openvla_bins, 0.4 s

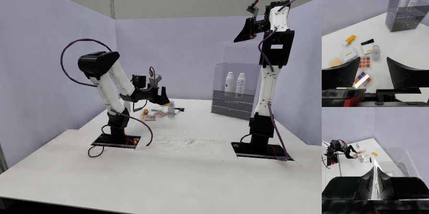R 403 -363 909, -79 -3 61, 59 -32 74, 10. L 13 -46 1010, 74 -9 66, 66 25 -71, 85. Camera 403, 0 -95 -32

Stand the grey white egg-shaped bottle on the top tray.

128 128 128 128 128 128 0 127 129 128 128 127 128 254
